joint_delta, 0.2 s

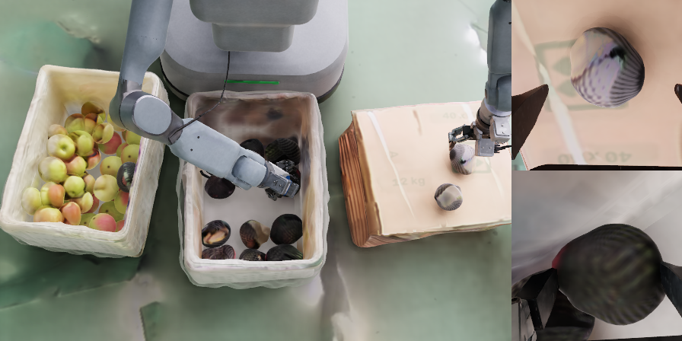R joints 5 82 -98 74 101 -26 -4, 302 119 88, -19 42 -89, 81 -43 -39, 78. L joints 83 26 10 -95 -104 22 13, 262 596 273, 11 0 -99, -2 -100 0, 100. Camera 933 -4 1924, -34 1 -94, -2 100 2

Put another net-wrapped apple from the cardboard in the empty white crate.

R495503497493496503496494 L508491491505504504494501
